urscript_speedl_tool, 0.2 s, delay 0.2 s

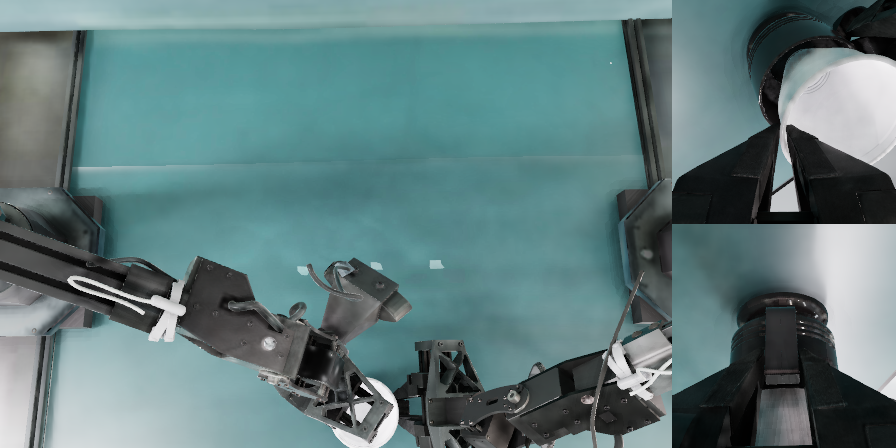R 64 748 -33, -50 86 -1, 3 0 -100, 15. L -16 702 -15, 20 96 -18, 80 -27 -54, 2. Camera 811, -2 97 26, 100 2 0

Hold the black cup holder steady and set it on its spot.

speedl(in_tool([0.000, 0.000, 0.000, 0.00, 0.00, 0.00]), a=5) # right
rq_move(255) # right
speedl(in_tool([-0.001, 0.001, 0.001, 0.00, 0.00, 0.00]), a=5) # left
rq_move(249) # left
